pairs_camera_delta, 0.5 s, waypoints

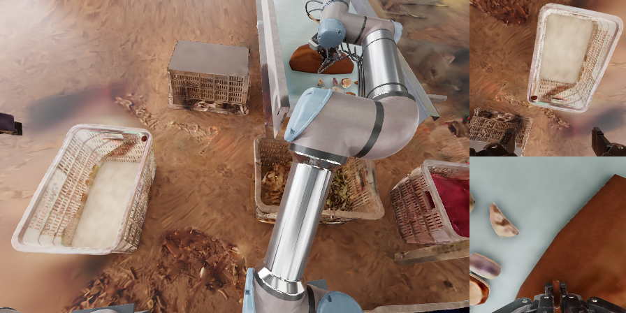R 381 -398 921, 25 32 91, -55 -73 40, 9. L -431 -44 390, -11 3 99, -99 9 -11, 88. Camera 1102, 6 -51 -86

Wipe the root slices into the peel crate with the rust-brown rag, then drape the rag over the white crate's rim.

R: position x=+40 y=+3 z=-2 rotation rx=+0.0 ry=+0.7 rz=+1.2 grip=-9
